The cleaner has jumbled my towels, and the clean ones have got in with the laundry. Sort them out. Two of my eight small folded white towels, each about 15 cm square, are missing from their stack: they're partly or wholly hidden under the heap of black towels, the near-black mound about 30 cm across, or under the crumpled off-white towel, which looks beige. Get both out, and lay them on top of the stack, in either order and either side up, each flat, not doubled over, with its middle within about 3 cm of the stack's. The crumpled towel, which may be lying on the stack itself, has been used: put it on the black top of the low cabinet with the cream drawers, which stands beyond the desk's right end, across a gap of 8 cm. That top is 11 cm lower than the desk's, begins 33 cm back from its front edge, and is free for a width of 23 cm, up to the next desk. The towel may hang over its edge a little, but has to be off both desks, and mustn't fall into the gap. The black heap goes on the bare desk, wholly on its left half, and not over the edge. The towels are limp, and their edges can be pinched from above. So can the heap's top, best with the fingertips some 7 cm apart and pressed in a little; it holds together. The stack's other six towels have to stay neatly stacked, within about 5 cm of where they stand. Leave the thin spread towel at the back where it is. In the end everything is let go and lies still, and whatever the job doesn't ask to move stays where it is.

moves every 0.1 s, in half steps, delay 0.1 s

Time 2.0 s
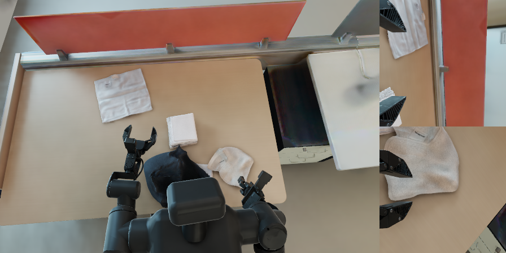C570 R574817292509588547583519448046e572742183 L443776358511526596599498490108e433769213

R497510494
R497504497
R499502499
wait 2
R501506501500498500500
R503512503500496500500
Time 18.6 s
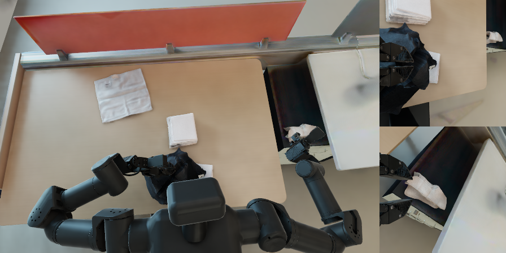C570 R647801344546575548565509425038e627728232 L481774299562578504506501400009e378728248

R435488488489468494500 L482428513502496496491
R410482484485458492500 L472404514502494496491
R396480481483450491500 L451390526504488496491
R391480480482448492500 L433392531504484496491
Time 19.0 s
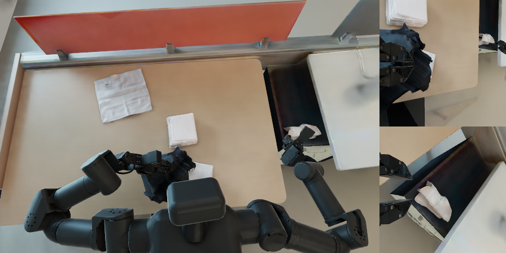C570 R633799342537577552581500442038e629724231 L478759299565575504508499400009e377724247

R386486479481448491500 L403418533503476500491e478452431
R384488479482448489500e509480522 L385442528501470501491e491492416
R381494476481446491507e508480533 L370474520499466501491
R381496478482446492507 L367494520499464499491
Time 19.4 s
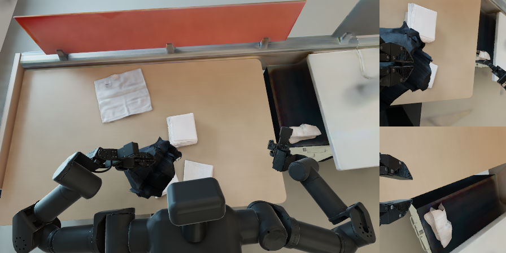C570 R611797337523583551596488477039e631717235 L459743304564575516523501403009e375720236

R381502478483446491506 L369508516497464500491
R381508476481446491500 L369510516496464501491
R384510473481446491500 L368510515496466501491
R389508476482446489500 L368510515496466501491
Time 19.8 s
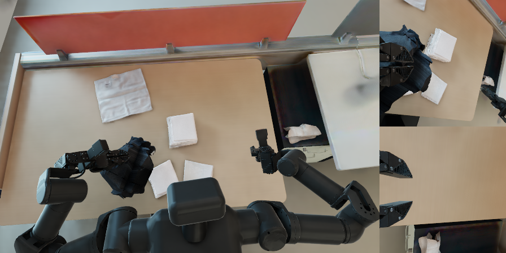C570 R587798332510588546597481515045e632707251 L433743308558575530545501411009e379727220

R392512471479446489500 L369510513496464501491
R397514469479444489500 L370510515497466500491
R395514471479444489500 L370512515499466501491
R394512472481446491500e401440630 L369514516499466501491
